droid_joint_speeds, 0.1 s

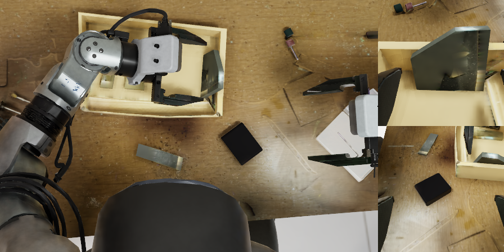R joints -12 -70 7 5 42 -16 88, 189 -174 127, -7 87 -49, 100 7 -2, 82. L joints -48 35 -43 22 -25 2 -60, 273 -17 44, -5 -90 -42, -100 5 1, 81. Camera 126 11 844, 8 -2 -100, 2 -100 2

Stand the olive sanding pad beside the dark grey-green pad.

[0.00, 0.00, 0.00, 0.00, 0.00, 0.00, 0.00, 0.00, -0.57, 0.71, -0.13, -0.86, 0.02, 1.23, -0.22, 0.01]
